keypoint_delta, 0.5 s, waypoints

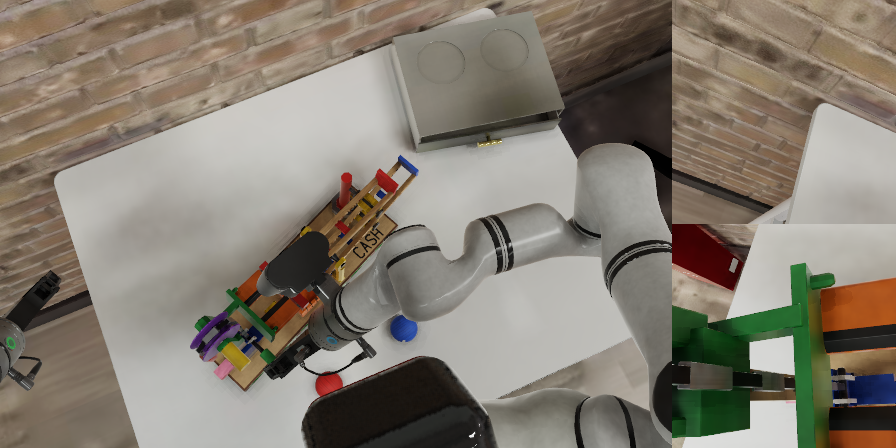R -77 900 58, -48 84 -23, 58 51 63, 26. L -375 814 148, -8 82 57, 73 -34 59, 20. Camera 990, 0 96 27, 100 0 0

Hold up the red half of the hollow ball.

R525457504480490496540520510 L500500500497502497504499502
